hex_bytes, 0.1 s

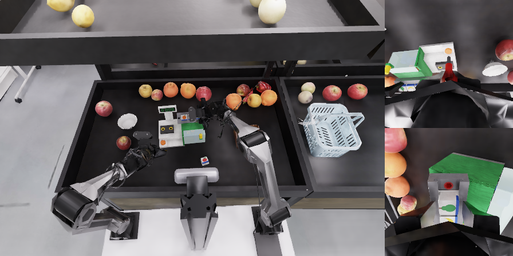R 11 935 676, -39 82 42, 9 48 -87, 43. L -198 879 458, 5 78 62, -100 2 7, 13. Camera 1084, -2 84 54, 100 2 0

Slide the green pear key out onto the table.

8008008008008008008D3800800800800800800FFF
